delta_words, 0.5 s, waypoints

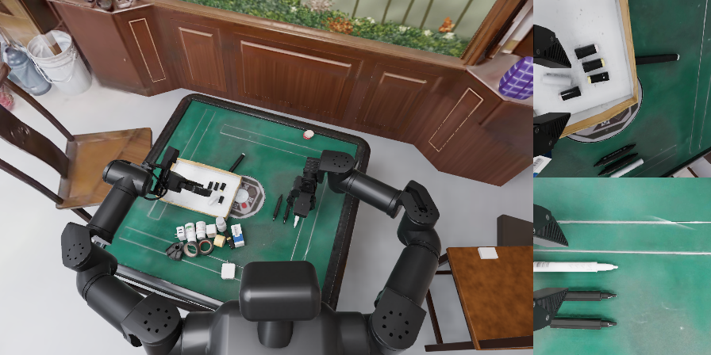R 139 1140 513, 0 100 0, -96 0 29, 50. L -223 1115 565, 63 76 14, 67 -44 -60, 55. Camera 1207, 1 87 49, 100 -1 0

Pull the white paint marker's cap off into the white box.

done
